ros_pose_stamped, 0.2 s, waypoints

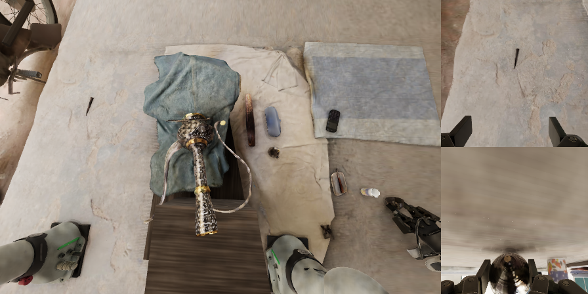R 216 -930 23, 77 34 -54, -40 91 0, 47. L 353 525 390, 47 0 -88, 1 -100 1, 88. Camera 298 -197 685, 20 3 -98, 5 -100 -2
right_pose: {position: {x: 0.2165, y: -0.9300, z: 0.0226}, orientation: {x: -0.181, y: 0.858, z: 0.099, w: 0.471}}
right_gripper: {position: 0.0468}
left_pose: {position: {x: 0.3528, y: 0.5251, z: 0.3903}, orientation: {x: 0.970, y: 0.006, z: 0.244, w: 0.004}}
left_gripper: {position: 0.0878}

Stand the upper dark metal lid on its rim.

right_pose: {position: {x: 0.2152, y: -0.9284, z: 0.0462}, orientation: {x: -0.181, y: 0.858, z: 0.099, w: 0.471}}
right_gripper: {position: 0.0068}
